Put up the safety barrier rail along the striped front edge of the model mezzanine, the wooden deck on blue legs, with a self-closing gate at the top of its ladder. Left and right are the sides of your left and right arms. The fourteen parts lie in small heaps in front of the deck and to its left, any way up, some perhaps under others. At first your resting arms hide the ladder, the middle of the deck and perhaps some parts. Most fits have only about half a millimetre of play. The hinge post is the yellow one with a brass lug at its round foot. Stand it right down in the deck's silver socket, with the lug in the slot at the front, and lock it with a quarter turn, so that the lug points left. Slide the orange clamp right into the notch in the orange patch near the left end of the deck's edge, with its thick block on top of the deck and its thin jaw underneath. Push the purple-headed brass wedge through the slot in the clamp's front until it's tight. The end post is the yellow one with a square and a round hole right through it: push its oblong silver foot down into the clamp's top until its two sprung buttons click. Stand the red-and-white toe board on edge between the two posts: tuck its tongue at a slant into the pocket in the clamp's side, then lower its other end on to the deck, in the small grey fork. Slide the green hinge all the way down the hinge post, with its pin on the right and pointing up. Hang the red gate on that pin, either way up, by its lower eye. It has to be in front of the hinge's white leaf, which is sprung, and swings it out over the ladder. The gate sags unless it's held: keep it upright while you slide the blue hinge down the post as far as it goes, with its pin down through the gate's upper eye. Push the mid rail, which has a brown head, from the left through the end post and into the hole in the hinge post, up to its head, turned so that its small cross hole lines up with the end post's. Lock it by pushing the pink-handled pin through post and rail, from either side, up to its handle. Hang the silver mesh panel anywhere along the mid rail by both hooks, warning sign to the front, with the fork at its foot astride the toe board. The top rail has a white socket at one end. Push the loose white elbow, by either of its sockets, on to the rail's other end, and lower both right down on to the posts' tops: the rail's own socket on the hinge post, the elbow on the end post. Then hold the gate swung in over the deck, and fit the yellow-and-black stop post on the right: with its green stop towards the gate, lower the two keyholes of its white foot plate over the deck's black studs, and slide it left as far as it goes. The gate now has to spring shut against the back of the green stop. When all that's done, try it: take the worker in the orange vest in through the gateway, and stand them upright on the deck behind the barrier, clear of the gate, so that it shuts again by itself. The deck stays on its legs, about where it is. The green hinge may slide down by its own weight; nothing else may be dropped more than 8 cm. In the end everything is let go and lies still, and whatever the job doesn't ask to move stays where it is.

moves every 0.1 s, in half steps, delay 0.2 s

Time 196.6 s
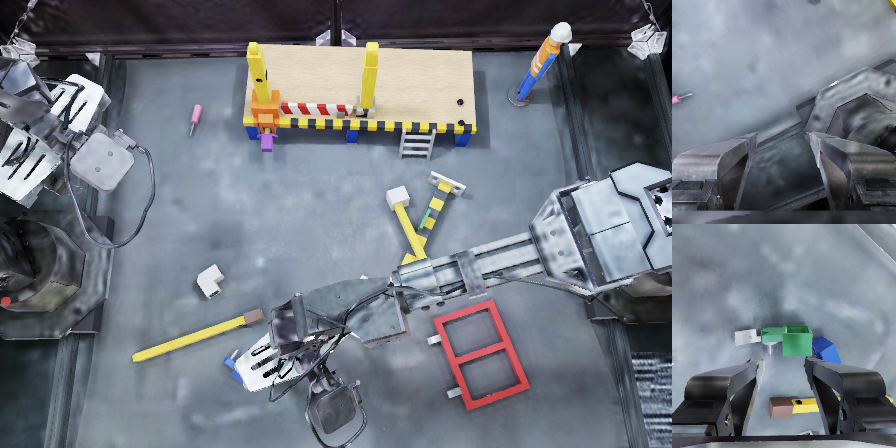C572 R480686257476596484582529549034 L421647314500600500546500589041

R488474488499498507500
R490472491499498507500
R492468490499498507500
R492468490499498507500
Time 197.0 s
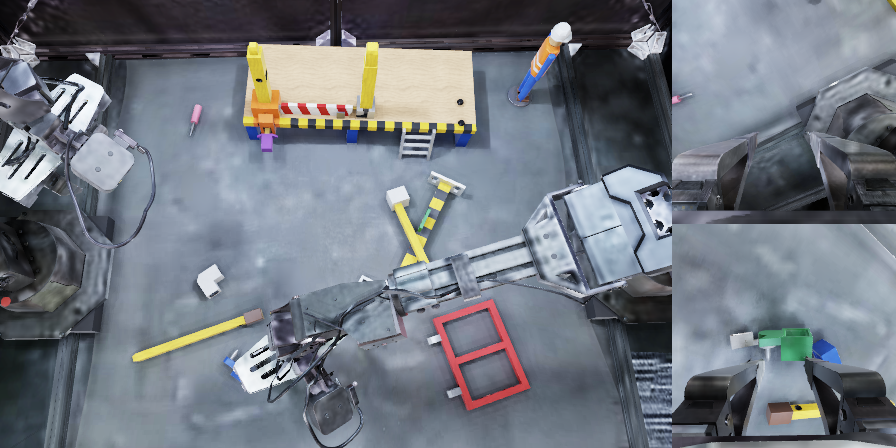C572 R479688257475596484582529549034 L421647314500600500546500589041

R491468493499500507500
R491468493499500507500
R492472492499498507500
R493472494498500505500
R495476498
R497480499
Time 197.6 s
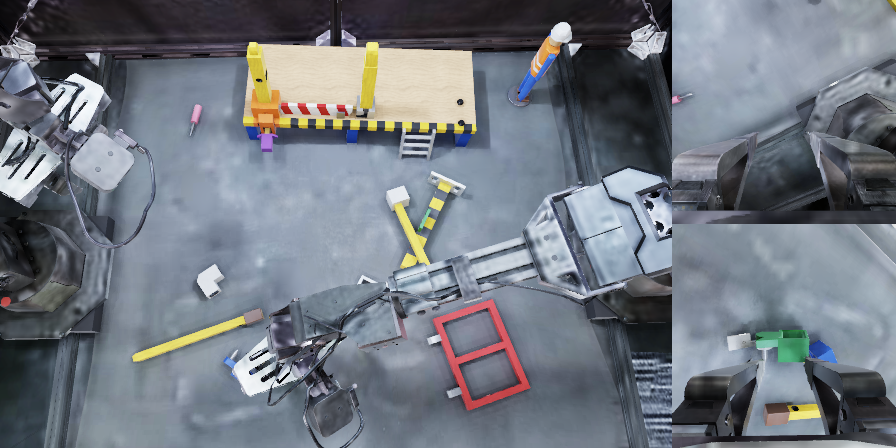C572 R479688256475595484582530549034 L421647314500600500546500589041

R497488499
R500496500
hold
hold
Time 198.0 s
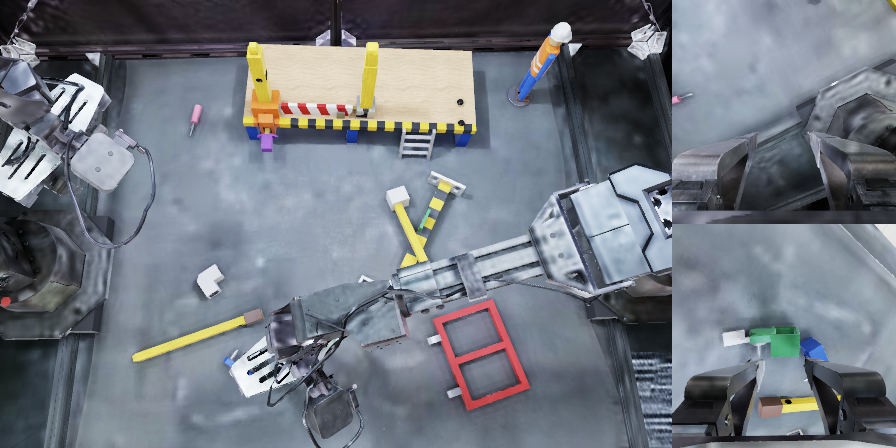C572 R478685255473595483581532549034 L421647314500600500546500589041

R498506501
R496512500501500502500
R494516500
R496518500
R497524499
R497530497
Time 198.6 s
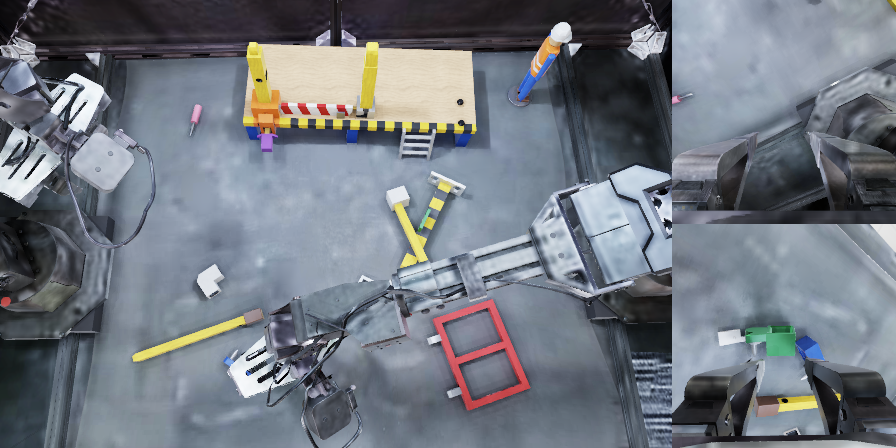C572 R477684255471594483581534549034 L421647314500600500546500589041

R497538497
R497540497
R497540499
R499540498
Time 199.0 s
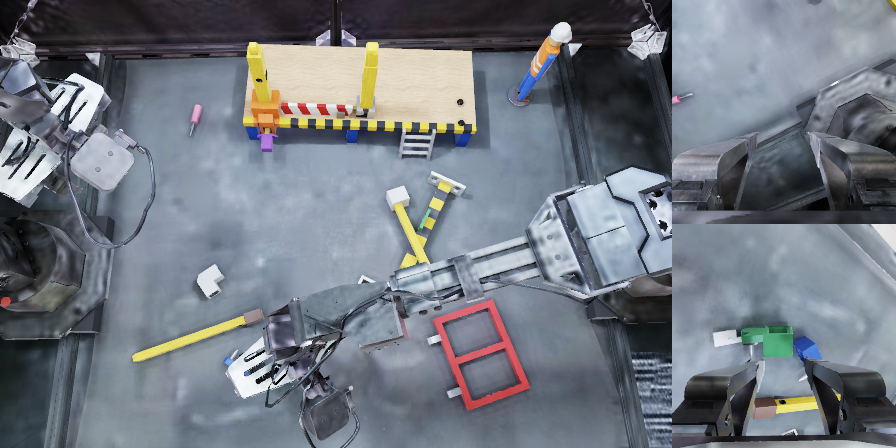C572 R476685255470594483580534549034 L421647314500600500546500589041

R499536498
R501530497
R504526498
R503526501
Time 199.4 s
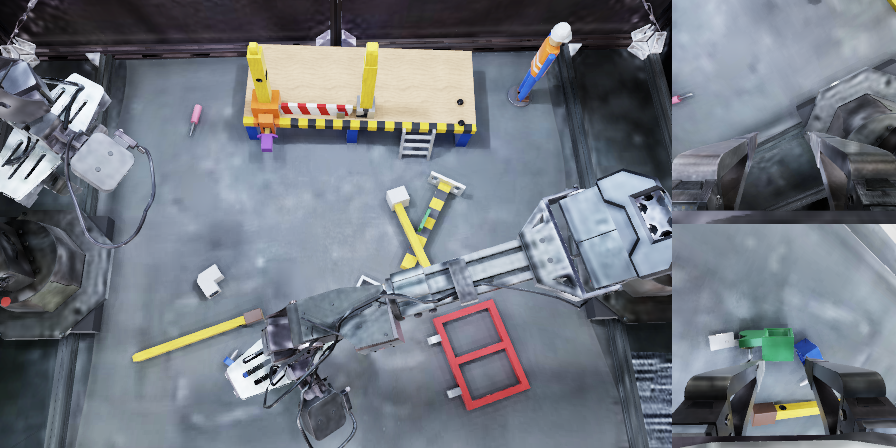C572 R475688255470594483580534549034 L421647314500600500546500589041

R503526501
R504526500
R504520500
R504520500
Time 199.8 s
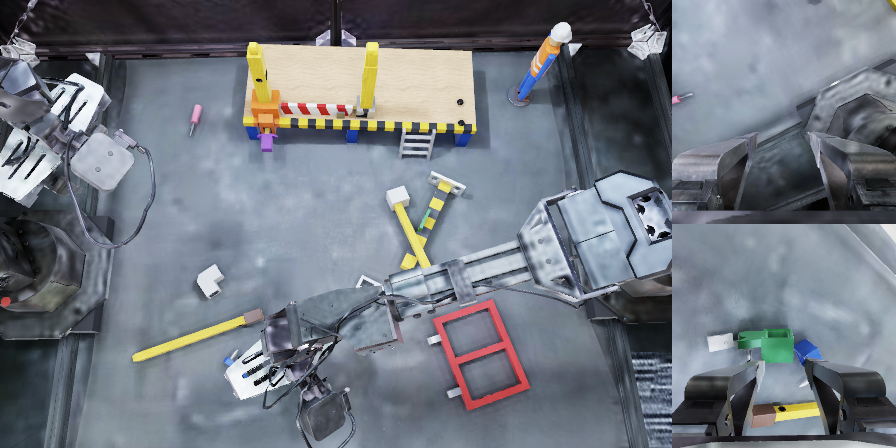C572 R475688254470594483580534549034 L421647314500600500546500589041

R506520500
R505522502
R505520502
R500500500500500500500
R500500500
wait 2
R508494503
R513486505
R520478507500500496500
R521470509
R514466507
R507472506
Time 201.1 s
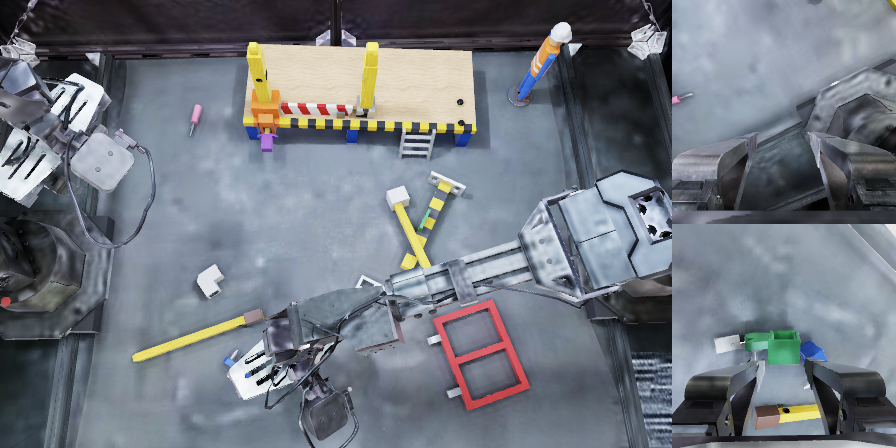C572 R477688255472595483581533549034 L421647314500600500546500589041

R504480505
R502480506
R502480506
R500486504
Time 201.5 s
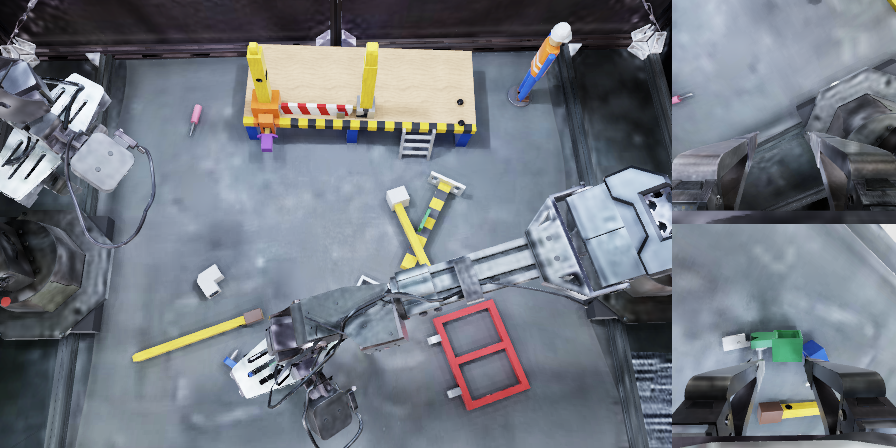C572 R478687255472595483581532549034 L421647314500600500546500589041

R502492504
R499496503
R499498503
hold
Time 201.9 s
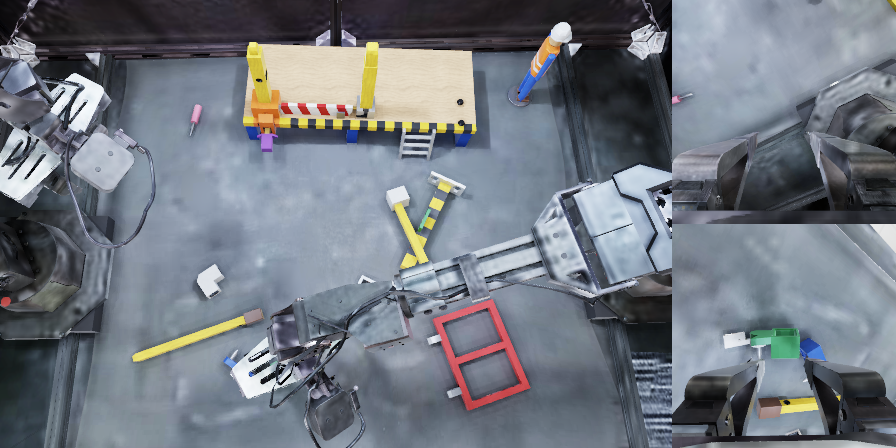C572 R478684255472594483581533549034 L421647314500600500546500589041

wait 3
R497504499
R495510498
R492516497502498499500
R490518498
R490526498
R492532497
R491534495
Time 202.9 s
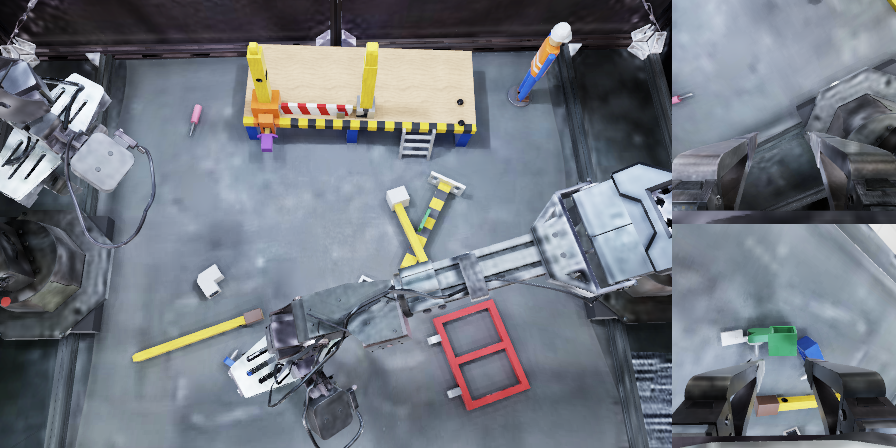C572 R477684255471594483580534549034 L421647314500600500546500589041

R492530497
R492530497
R491530495
R491532495
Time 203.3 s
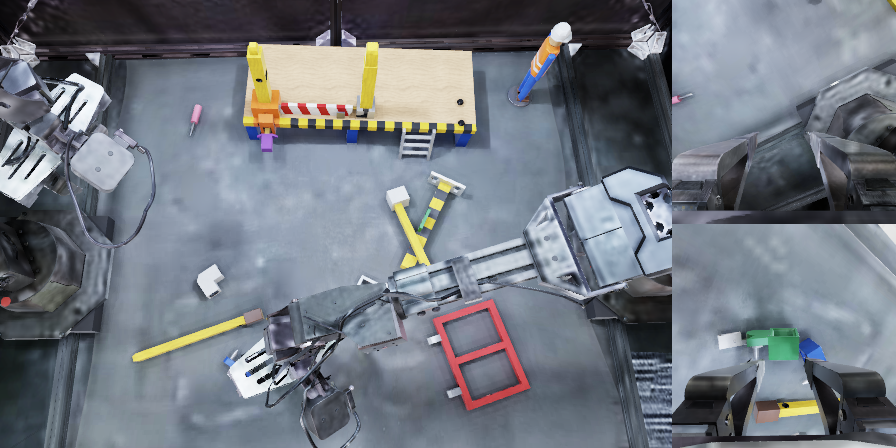C572 R477687255471594483580533549034 L421647314500600500546500589041

R494530496
R496524495
R496518495
R496520495
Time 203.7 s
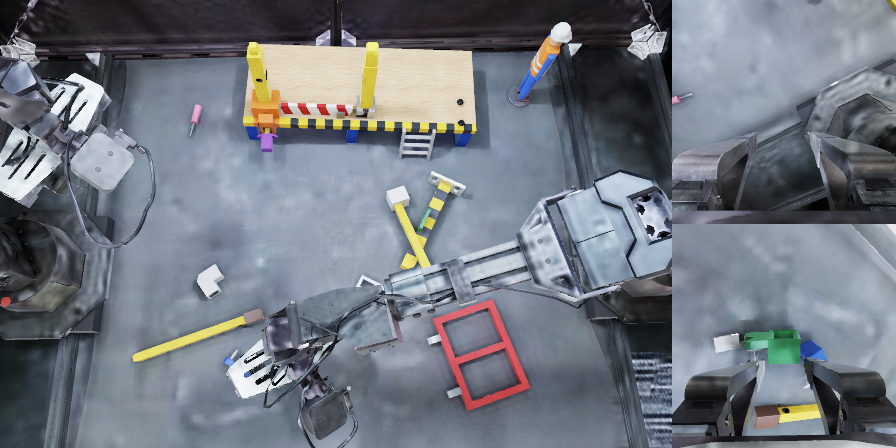C572 R476689255471594483581533549034 L421647314500600500546500589041

R498518496
R499514498
R499508498
R498504496
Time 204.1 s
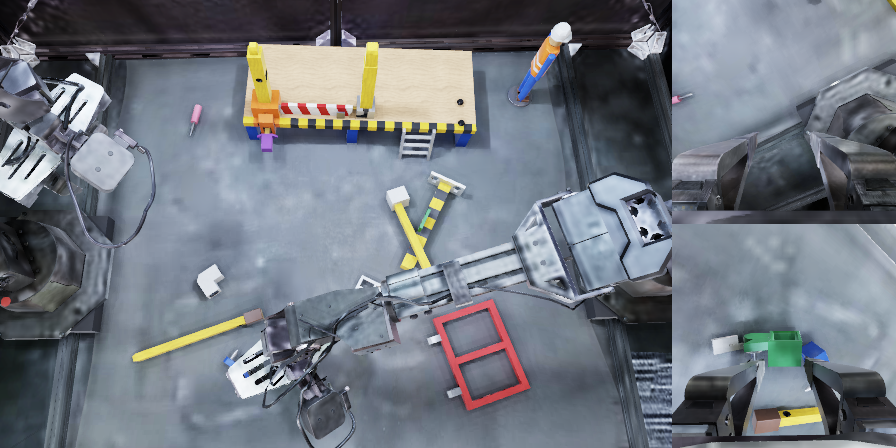C572 R476691255472594483581533549034 L421647314500600500546500589041

hold
hold
hold
hold
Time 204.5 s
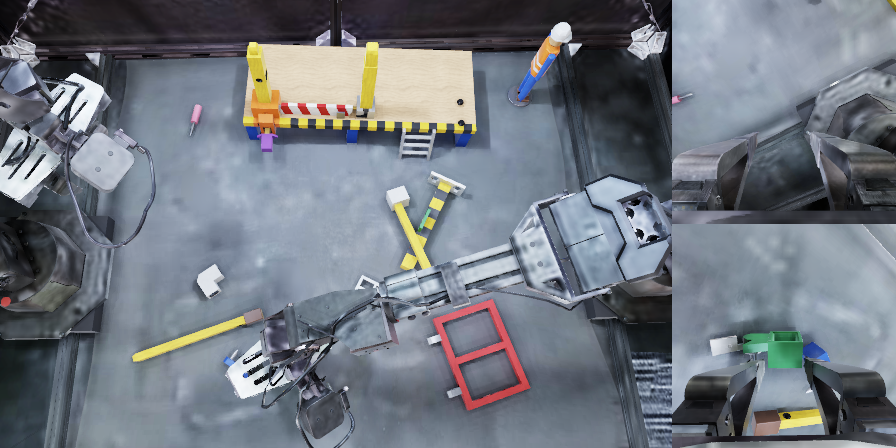C572 R475691255472595484581533549034 L421647314500600500546500589041

hold
hold
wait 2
R501500502500500500466
R500500500500500500466
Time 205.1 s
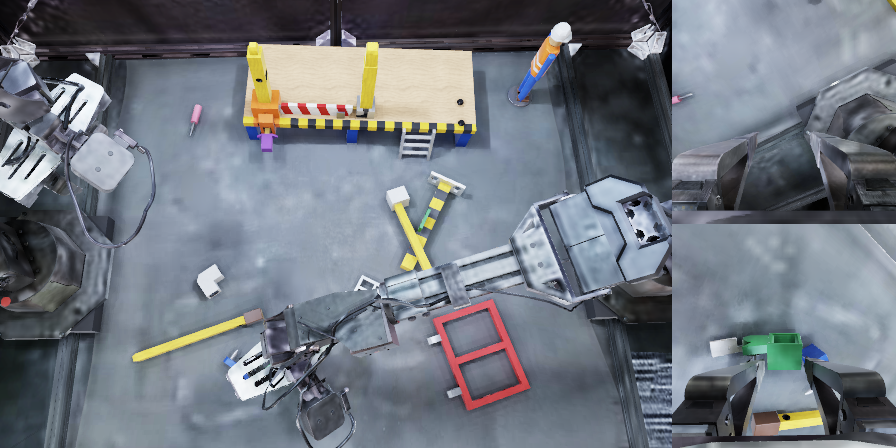C572 R475691254472595483580533550034 L421647314500600500546500589041

R501500502500500500473
R500500500500502500473
R500498500501500502473
hold
hold
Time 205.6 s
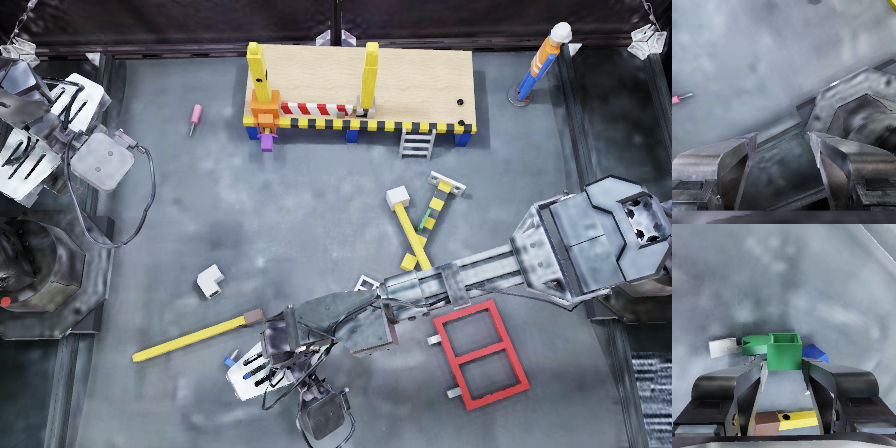C572 R475691254472594484580533550028 L421647314500600500546500589041

hold
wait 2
R501474502
R500450500501500502490
R496432502
